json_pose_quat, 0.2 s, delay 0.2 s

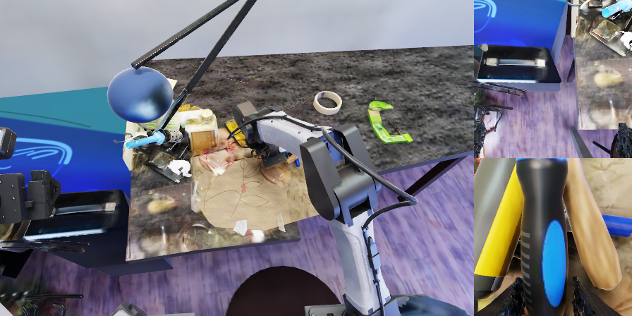R 452 -122 16, 29 -45 -84, -95 -21 -22, 34. L 209 364 313, 58 6 -82, 5 -100 -4, 94. Camera -1 32 709, 54 -3 -84, -5 -100 0
{"right": {"position": [0.452, -0.122, 0.016], "rotation": [0.081, 0.729, -0.624, 0.268], "gripper": 0.034}, "left": {"position": [0.209, 0.364, 0.313], "rotation": [0.028, -0.953, -0.017, -0.302], "gripper": 0.094}}

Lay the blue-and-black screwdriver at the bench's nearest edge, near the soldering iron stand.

{"right": {"gripper": 0.011}}
